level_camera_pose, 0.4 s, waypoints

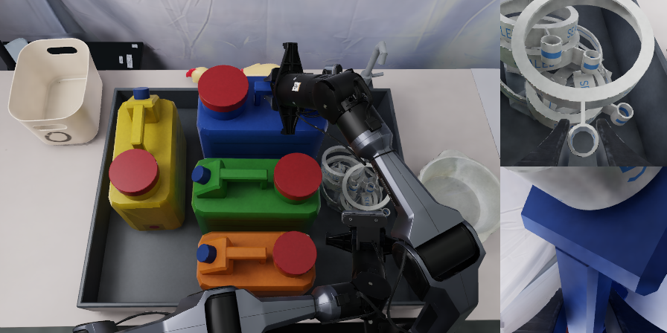R 51 629 467, -40 71 57, 0 62 -78, 25. L 264 811 248, 25 59 76, 96 -22 -14, 18. Camera 920, 1 91 42, 100 -1 0
R513657367460571557500562422025 L566703312525559576596478486018

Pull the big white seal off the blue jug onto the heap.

R513657367459571558499563422000 L565703312524560577597479486000
